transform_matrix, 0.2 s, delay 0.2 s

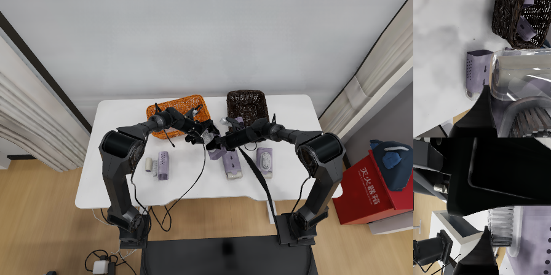R 282 1 182, 2 75 -66, 25 -65 -72, 66. L 337 16 183, 7 -69 -72, 18 -70 69, 71. Camera -148 47 1014, 50 -2 -87, -1 -100 1
right matrix: 0.967 0.253 0.018 0.282 0.155 -0.646 0.747 0.001 0.201 -0.720 -0.664 0.182; gripper: 0.066
left matrix: 0.981 0.181 0.067 0.337 0.176 -0.698 -0.694 0.016 -0.078 0.693 -0.716 0.183; gripper: 0.071

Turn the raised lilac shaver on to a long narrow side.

right matrix: 0.971 0.239 0.028 0.284 0.139 -0.651 0.746 0.001 0.196 -0.720 -0.665 0.183; gripper: 0.025
left matrix: 0.981 0.184 0.063 0.335 0.175 -0.693 -0.699 0.014 -0.085 0.697 -0.712 0.183; gripper: 0.100
